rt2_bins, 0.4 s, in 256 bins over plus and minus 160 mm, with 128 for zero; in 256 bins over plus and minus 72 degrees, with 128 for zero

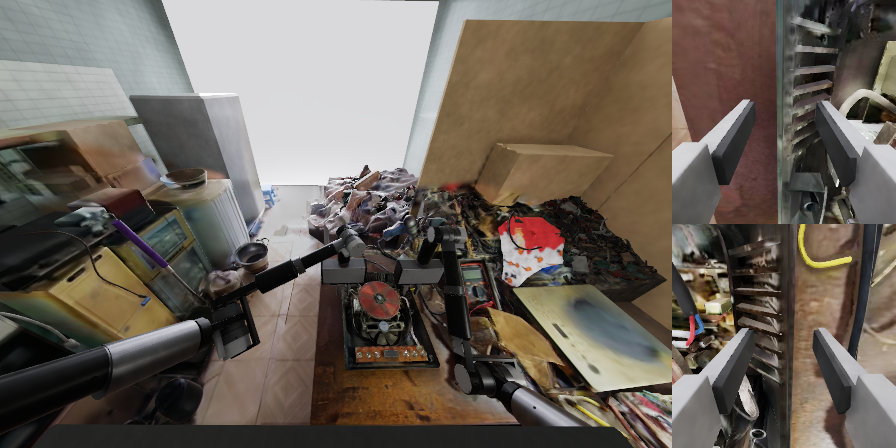R 571 -292 47, 1 0 -100, 3 -100 0, 35. L 568 -30 50, 0 -1 -100, 3 -100 1, 35. Base. Camera 137 1 691, 81 0 -59, 0 -100 1

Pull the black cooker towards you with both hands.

0 127 128 126 128 128 128 244 128 128 126 128 127 128 243 128 128 128
